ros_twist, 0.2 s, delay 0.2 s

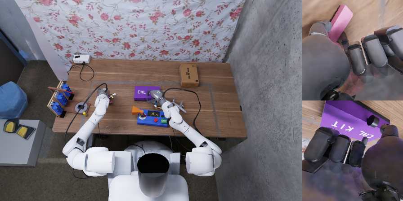R 549 13 100, 17 34 -93, -99 4 -17, 38, tips -60 -140 229, -58 -188 232, -21 -142 134, -1 -145 130, 17 -145 120. L 568 357 22, -14 41 -90, 95 31 -1, 23, tips -75 151 214, -76 186 216, -35 150 115, -16 152 116, 7 158 114. Camera -142 16 1306, 49 -2 -87, 0 -100 2

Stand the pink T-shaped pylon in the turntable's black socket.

right_twist: {linear: {x: 0.000, y: 0.000, z: 0.000}, angular: {x: 0.00, y: 0.00, z: 0.00}}
right_gripper: {position: 0.041}
right_thumb: {thumb_x: 0.000, thumb_y: 0.000, thumb_z: 0.000}
right_index: {index_x: 0.000, index_y: 0.000, index_z: 0.000}
right_middle: {middle_x: 0.000, middle_y: 0.000, middle_z: 0.000}
right_ring: {ring_x: 0.000, ring_y: 0.000, ring_z: 0.000}
right_little: {little_x: 0.000, little_y: 0.000, little_z: 0.000}
left_twist: {linear: {x: -0.003, y: 0.000, z: 0.029}, angular: {x: 0.00, y: 0.00, z: 0.00}}
left_gripper: {position: 0.000}
left_thumb: {thumb_x: 0.000, thumb_y: 0.000, thumb_z: 0.000}
left_index: {index_x: 0.000, index_y: 0.000, index_z: 0.000}
left_middle: {middle_x: 0.000, middle_y: 0.000, middle_z: 0.000}
left_ring: {ring_x: 0.000, ring_y: 0.000, ring_z: 0.000}
left_little: {little_x: 0.000, little_y: 0.000, little_z: 0.000}
